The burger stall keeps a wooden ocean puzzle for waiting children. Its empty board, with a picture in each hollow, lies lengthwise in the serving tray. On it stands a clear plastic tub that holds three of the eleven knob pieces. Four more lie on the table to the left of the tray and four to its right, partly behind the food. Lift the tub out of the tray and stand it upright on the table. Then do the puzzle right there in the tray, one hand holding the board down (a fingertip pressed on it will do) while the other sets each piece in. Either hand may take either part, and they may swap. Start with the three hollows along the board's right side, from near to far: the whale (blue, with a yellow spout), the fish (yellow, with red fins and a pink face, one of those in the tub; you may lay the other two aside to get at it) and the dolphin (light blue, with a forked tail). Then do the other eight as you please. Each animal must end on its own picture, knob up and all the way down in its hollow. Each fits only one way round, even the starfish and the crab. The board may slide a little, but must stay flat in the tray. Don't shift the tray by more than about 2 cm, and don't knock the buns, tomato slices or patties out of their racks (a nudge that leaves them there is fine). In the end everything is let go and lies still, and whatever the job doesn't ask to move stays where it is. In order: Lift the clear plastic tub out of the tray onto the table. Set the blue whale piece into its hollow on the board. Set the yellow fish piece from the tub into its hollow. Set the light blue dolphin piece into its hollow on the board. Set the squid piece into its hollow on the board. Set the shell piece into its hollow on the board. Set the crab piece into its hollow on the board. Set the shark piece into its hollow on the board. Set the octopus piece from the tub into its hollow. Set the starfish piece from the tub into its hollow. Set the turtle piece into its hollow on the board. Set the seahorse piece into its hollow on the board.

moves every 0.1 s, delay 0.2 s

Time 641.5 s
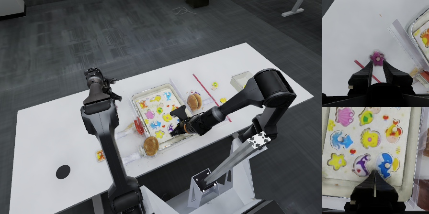C555 R525684342481593531584499554000 L433678377502600509595501470028

R501503499 L503524500
R501503499 L503518500
R500503499 L503510501
R500503499 L503505501
R501503499 L503504500
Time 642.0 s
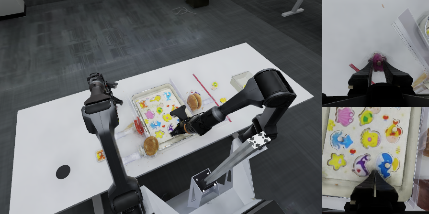C555 R525684342481593531584499554000 L433686377502600509596500471028

R501503499 L503504500
R501503499 L503504500
R500503499 L503504500
R501503499 L502504499
R501503499 L502504499
R501503499 L502503499
R500503499 L502503499
R500503499 L502503499
R501503498 L502503500
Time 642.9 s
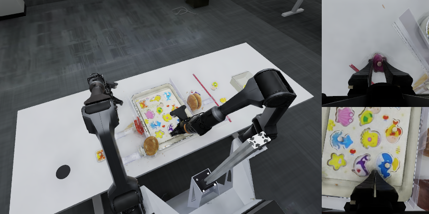C555 R525684342481593531584499554000 L433686377502600510596501471028

R501503498 L502503500
R501503499 L502503500
R500503499 L502502500
R500503499 L501502499
R501503499 L501502499
R501503499 L501502499
R501503499 L501502499
R501503499 L501502499
R501503499 L501502499
R501503499 L500502499
R500503499
R500503499
R501503499
R501503499 L500501499500500499472
R501503499 L500501499500500499472
R500503499 L500502498499500499486
R500503499 L498502498499499499491
R501503498 L498502498499499499491
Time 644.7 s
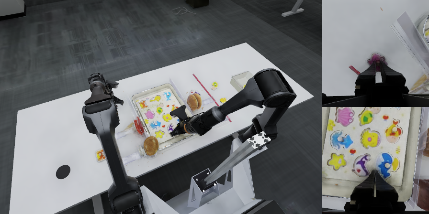C555 R525684342481593531584499554000 L434686378502599510595501470010

R501503498 L498501498499499500491
R501503499 L498494498
R500503499 L498486498
R500503499 L501469498500499500491
R501503499 L505453497501498500491
R501503499 L525440494502494501491
R501503499 L542428494506490502491
R501503499 L560431492506487502491
R501503499 L568439489505485501491
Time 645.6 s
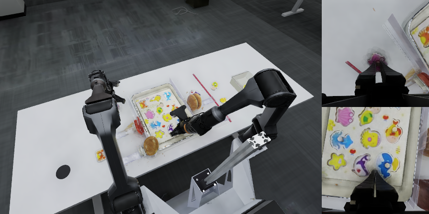C555 R525684342481593531584499554000 L440679375504600507596498472010

R501503499 L571449486504483501491
R500503499 L572455484504482500491
R500503499 L569474485501483500491
R501503499 L565492486497483500491
R501503498 L543516490494487501491
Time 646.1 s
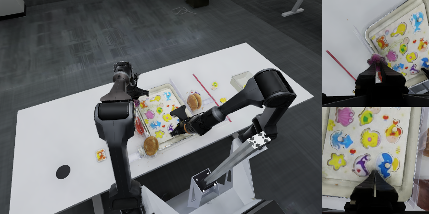C555 R525684342481593531584499554000 L471664369503600508599498490010

R501503498 L522532494491491502491
R500503499 L504537499495495502491
R501503499 L495532503499496502491
R501503499 L494517508504497501491
R501503499 L494507511506498501491
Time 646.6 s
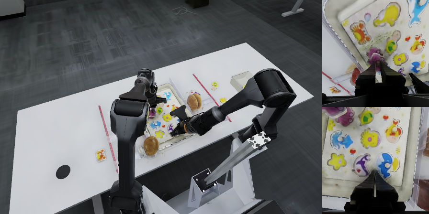C555 R525684342481593531584499554000 L488678363502600494600498501010

R500503499 L494496511506498501491
R501503499 L494491511506499501491
R501503499 L495491511506499501491
R501503499 L495491511506498501491
R500503499 L495491511506498501491
R500503499 L495491511506499501491
R501503499 L495491511506499501491
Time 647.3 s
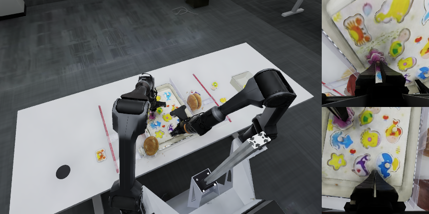C555 R525684342481593531584499554000 L488684362501600493600499502010

R501503499 L496492510505499500491
R501503499 L498493509504499500491
R501503499 L499493506
R501503499 L500493501
R501503499 L500494498
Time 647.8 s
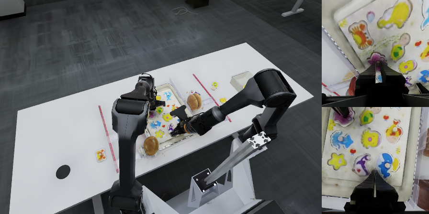C555 R525684343481593531584499554000 L487684365500600498600500503010

R501503499 L500497497
R500503499 L500499496
R500503498 L500500496
R501503499 L500500498
R501503499
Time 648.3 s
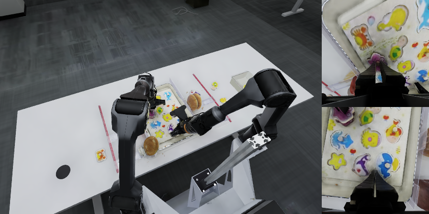C555 R525684343481593531584499554000 L486682366500600499600500503010

R501503499
R500503499
R501503499
R501503499 L500504499500502500491
R501503499 L500507497500505500491
R500503499 L500509498500504500491
R501503499 L500510497
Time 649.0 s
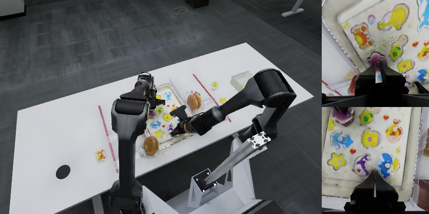C555 R525684343481593531584499554000 L486682365500600498600500502010

R501503499 L500508499
R501503499 L500507499
R500503499 L500507499
R500503499 L500507499
R501503499 L500507499
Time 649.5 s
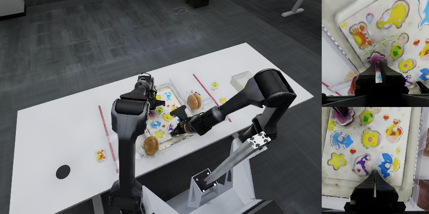C555 R525684343481593531584499554000 L486683365500600498600500500010

R501503499 L500506498
R501503499 L500504499
R501503499
R501503499
R500503499
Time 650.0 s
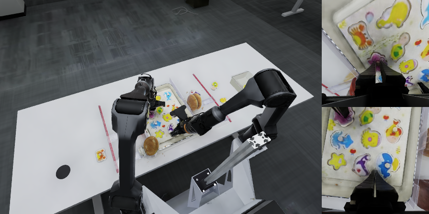C555 R525684343481593531584499554000 L486684365500600498600500500010

R500503499
R501503499
R501503499
R501503499
R500503499 L500501501
R500503499 L500501502
R501503499 L499501503
R501503499 L499501503
R501503499 L499500503
R501503499 L499500502
R501503499 L498500502
R500503499
R500503499
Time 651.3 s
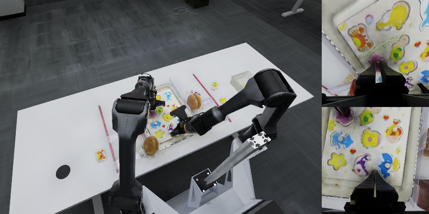C555 R525684343481593531584499554000 L486684366500600499600500499010

R501503499
R501503499
R501503499 L499500501500500500514
R501503499 L499500501500500500508
R501503499 L499500501500500500505
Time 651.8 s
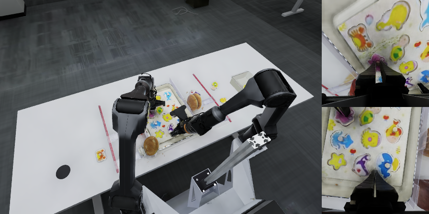C555 R525684343481593531584499554000 L486684366500600498600500499011

R500503499 L500497501
R500503499 L500498501
R501503499 L500498501
R501503499 L500498500
R501503499 L501497500
R500503499 L501496500
R500503499 L500493500
R500503499 L500489501
R501503499 L501483501501500500510
R501503499 L501478501501500500510
